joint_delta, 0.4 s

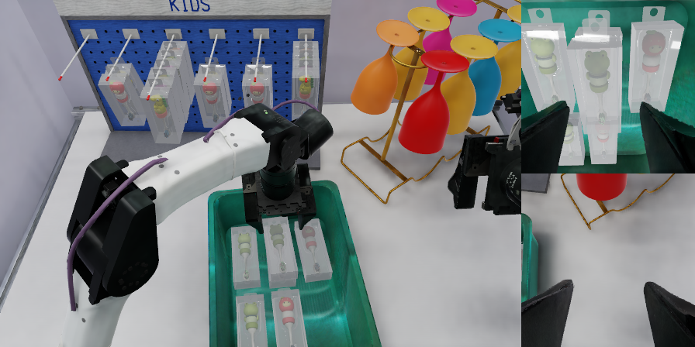R joints 0 49 59 -41 -3 0, 265 -293 274, 86 5 -50, 5 -100 -1, 66. L joints -44 124 111 -67 -9 -50, 308 -2 104, 23 1 -97, 11 -99 2, 69. Camera -122 -4 751, 65 5 -76, 2 -100 -4

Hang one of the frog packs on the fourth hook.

R468502519462460469501 L501508484503487488499
